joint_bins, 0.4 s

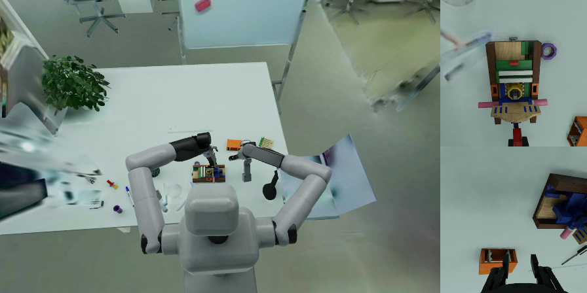R joints 85 46 -104 -97 -43 -31 43, 487 -120 106, 35 23 -91, -15 97 19, 32. L joints -97 16 113 -76 127 -41 47, 443 -9 128, -2 -26 -97, 100 -4 -1, 13. Camera -170 4 1345, 51 -3 -86, -6 -100 0

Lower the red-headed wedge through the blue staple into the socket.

128 128 128 128 128 128 128 120 133 127 129 130 129 130 125 0
